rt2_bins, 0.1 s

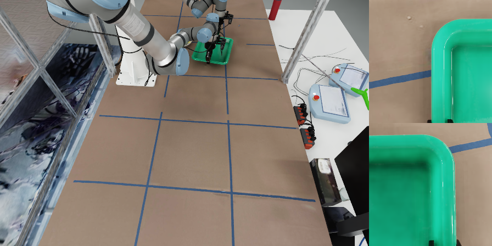R 478 110 44, 0 -1 -100, -19 -98 1, 26. L 537 411 49, 1 0 -100, -19 -98 0, 22. Camera 435 -1116 982, -7 58 -81, 100 9 -2

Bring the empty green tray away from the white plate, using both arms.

0 127 124 128 128 128 129 255 126 124 128 128 128 129 254
